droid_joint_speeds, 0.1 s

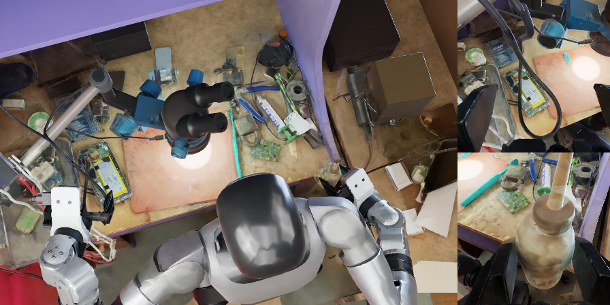R joints 59 -23 -19 -31 25 -6 40, 109 -207 90, 80 37 -47, 41 -91 -1, 40. L joints 34 67 99 -35 -66 86 -52, 165 276 265, 75 -30 -59, -36 -93 1, 81. Camera -104 81 1288, 26 -7 -96, -27 -96 0

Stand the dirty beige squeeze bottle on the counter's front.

[0.13, 0.08, -0.26, 0.74, 0.24, -0.65, 0.55, 1.00, 0.00, 0.00, 0.00, 0.00, 0.00, 0.00, 0.00, 0.00]
